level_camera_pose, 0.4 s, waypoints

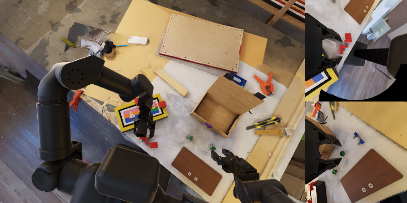R 350 901 -7, -5 92 39, -99 0 -13, 49. L -38 905 79, -7 86 -50, -99 0 13, 61. Camera 957, 1 96 29, 100 -1 0
R587725248495592539401500487049 L490726270493586450401500513061

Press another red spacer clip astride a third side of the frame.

R587725248495592539401500488048 L490733268493586449401500513062
